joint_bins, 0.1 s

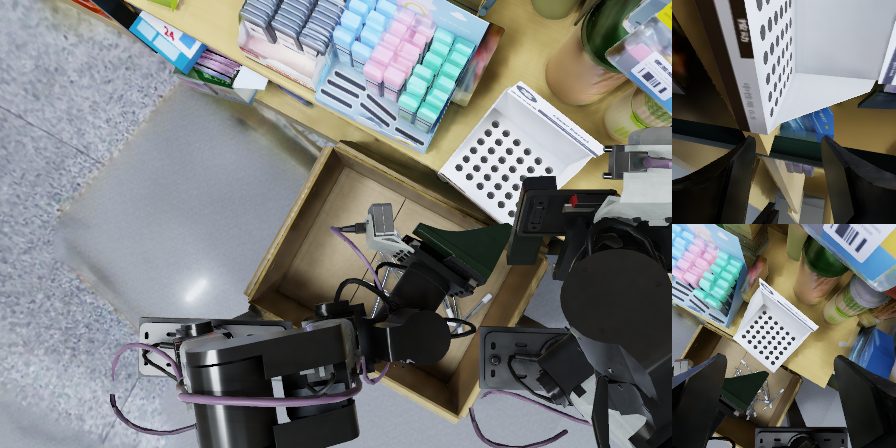R joints 40 48 74 -66 33 23, 194 -172 314, 84 0 -54, 1 -100 2, 87. L joints -80 112 21 71 -44 -101, 160 -132 55, 80 -54 -25, 17 -19 97, 53. Camera 144 -12 872, 3 9 -100, 2 -100 -9

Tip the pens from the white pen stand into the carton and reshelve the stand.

128 128 128 128 128 128 255 126 122 128 120 127 129 158
